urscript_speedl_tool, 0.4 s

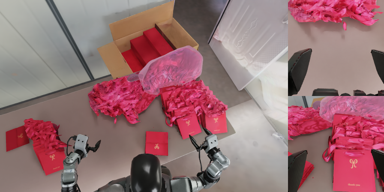R 277 835 197, -43 30 85, 90 5 44, 82. L -280 851 168, 26 62 74, 95 -3 -31, 82. Camera 1059, -1 90 44, 100 1 0

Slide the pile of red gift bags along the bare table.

speedl(in_tool([-0.066, -0.035, 0.022, 0.35, -0.20, -0.22]), a=5) # right
rq_move(0) # right
speedl(in_tool([0.000, 0.000, 0.000, 0.00, 0.00, 0.00]), a=5) # left
rq_move(0) # left
